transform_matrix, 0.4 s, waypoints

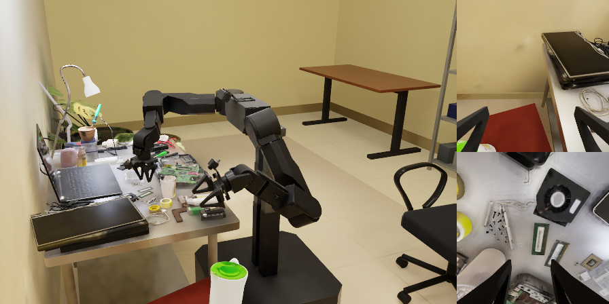R 560 -14 86, 2 2 -100, 62 -78 -1, 44. L 431 411 174, 93 -1 -37, 0 -100 3, 99. Base. Camera 741 1657 806, -30 -89 -34, -95 31 0
right matrix: 0.782 0.623 0.020 0.560 0.623 -0.782 0.025 -0.014 0.031 -0.007 -0.999 0.086; gripper: 0.044
left matrix: 0.367 0.003 0.930 0.431 0.027 -1.000 -0.007 0.411 0.930 0.027 -0.367 0.174; gripper: 0.099
base: 0.000 0.000 0.000

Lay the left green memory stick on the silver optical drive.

right matrix: 0.837 0.547 0.011 0.576 0.547 -0.837 0.009 -0.028 0.014 -0.002 -1.000 0.042
left matrix: 0.367 0.003 0.930 0.431 0.027 -1.000 -0.007 0.410 0.930 0.027 -0.367 0.174
